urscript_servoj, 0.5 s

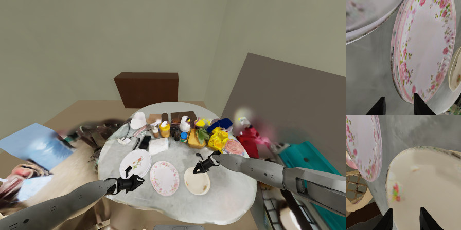R joints -48 -47 92 80 -102 -48 20, 442 -110 71, -24 73 -64, 18 -62 -77, 25. L joints 14 73 -65 -101 125 21 2, 371 277 87, 30 -66 -69, 30 -62 72, 26. Torso joints -143. Base. Camera 155 59 880, 77 0 -64, 1 -100 0
servoj([-0.8395, -0.8228, 1.6123, 1.3950, -1.7751, -0.8403, 0.3531]) # right
rq_move(185) # right
servoj([0.2363, 1.2699, -1.1291, -1.7680, 2.1884, 0.3624, 0.0339]) # left
rq_move(182) # left
set_torso([-0.143])
set_base([0.000, 0.000, 0.0000])

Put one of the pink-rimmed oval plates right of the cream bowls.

servoj([-0.9024, -0.6513, 1.6242, 1.2790, -1.7279, -0.9093, 0.3852]) # right
rq_move(182) # right
servoj([0.2133, 1.2566, -1.0884, -1.7657, 2.1753, 0.3740, 0.0163]) # left
rq_move(181) # left
set_base([0.000, 0.000, 0.0006])
